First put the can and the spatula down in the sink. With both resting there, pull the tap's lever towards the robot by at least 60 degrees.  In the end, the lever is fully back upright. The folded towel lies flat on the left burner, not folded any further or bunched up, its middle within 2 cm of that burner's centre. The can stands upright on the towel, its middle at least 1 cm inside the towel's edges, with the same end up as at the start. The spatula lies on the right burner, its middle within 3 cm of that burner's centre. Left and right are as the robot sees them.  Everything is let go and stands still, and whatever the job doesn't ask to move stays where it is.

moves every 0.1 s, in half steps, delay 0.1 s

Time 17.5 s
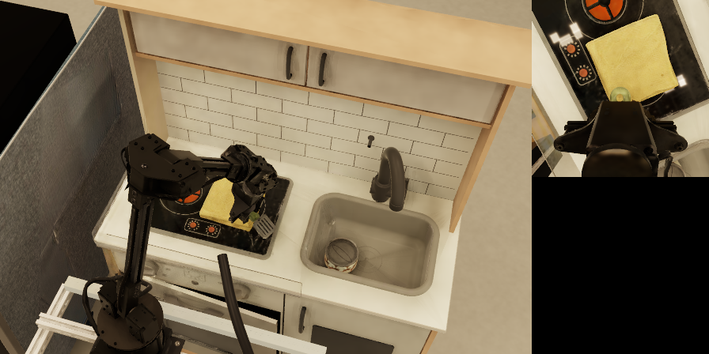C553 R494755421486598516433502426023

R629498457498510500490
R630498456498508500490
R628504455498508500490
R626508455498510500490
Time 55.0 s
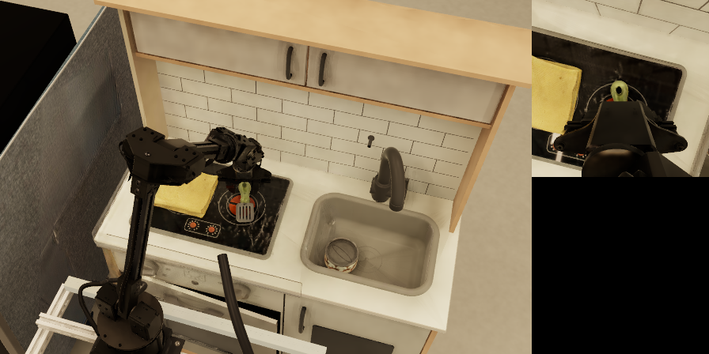C553 R492755435501598521400500507031

R615496440498536498500
R617500441498536498500
R615504440498534498500
R613508438498534500500
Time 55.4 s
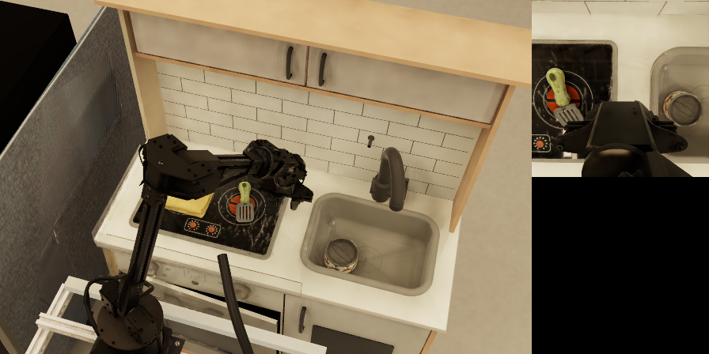C553 R512753425508598520405501530029

R612510435498534500500
R612514435498534500500
R610518435498536500500
R587548447498530502500
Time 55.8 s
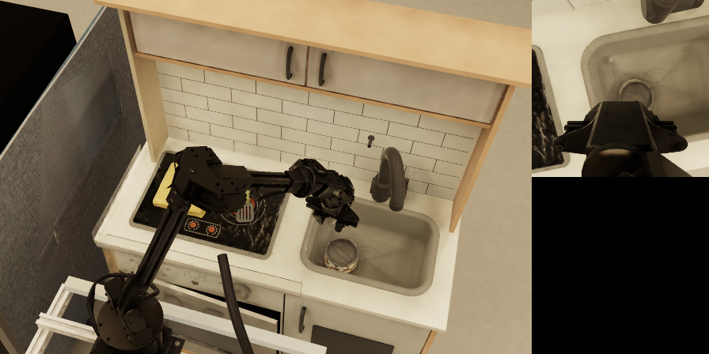C553 R534755415512597519413501550029

R562576456498520502500
R530576474498510502500
R511562488
R507528497
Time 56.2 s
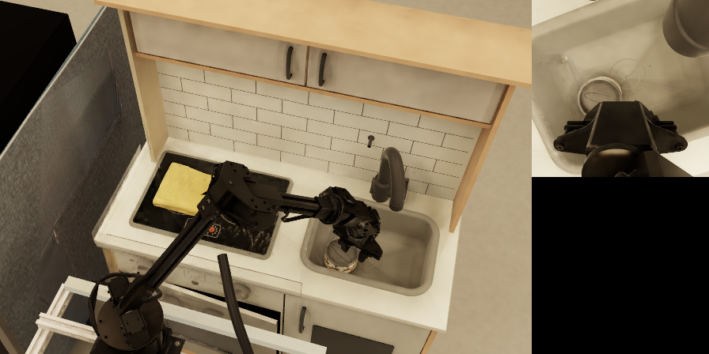C553 R543767407512598515420500560029

R504508499
R506500499
R509498498
R506498499
R506500499
R506498501
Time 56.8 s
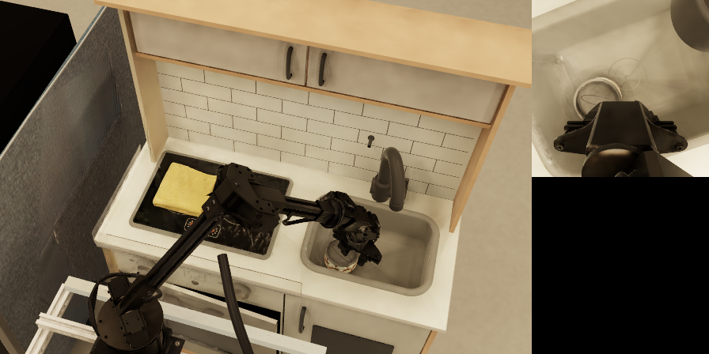C553 R543770407512598515421500561029

hold
hold
hold
R500518498
R500534498
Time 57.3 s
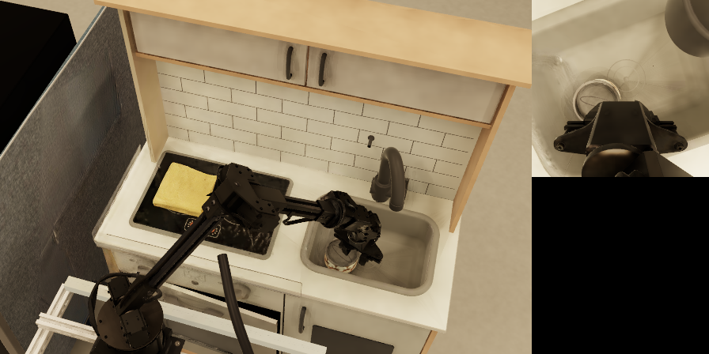C553 R544770408513598515421501561029

R498538500
R498532500
R500520500
R498510500
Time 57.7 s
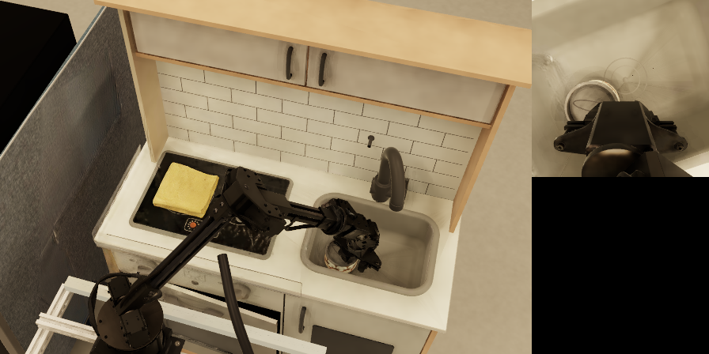C553 R544775407513598515421501562029

R496510499500498502471
R496508499500498502471
R495508497498498502486
R494508499498498502494
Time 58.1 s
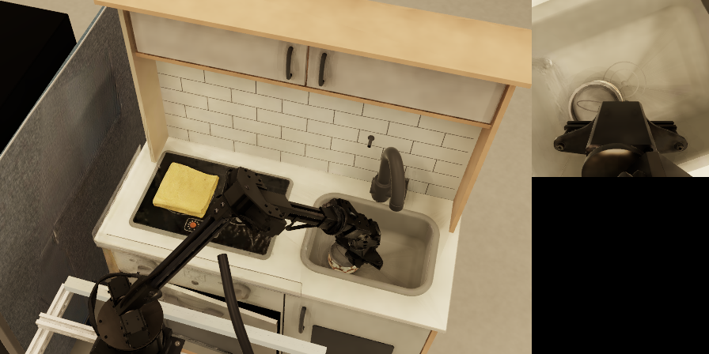C553 R545775408514598516421501562006

R495508497498498502494
R494508499498498502495
R496506499
R498504500
R496506499
R496504499
hold
R500474500
R500448500
R502412502
R504380503
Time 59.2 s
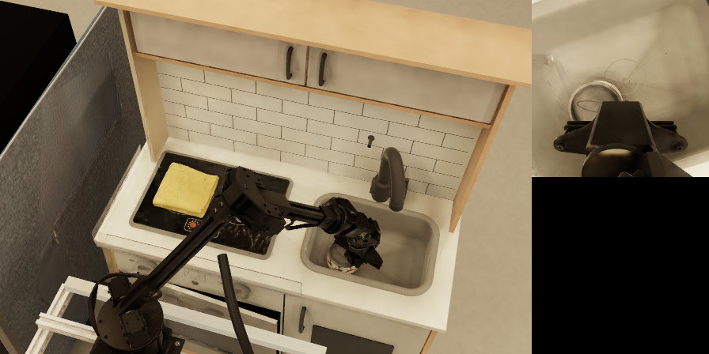C553 R544773407512598515420501559006

R485374513505500495495
R463384521505498495495
R430420534502492498495
R406450548502484498495
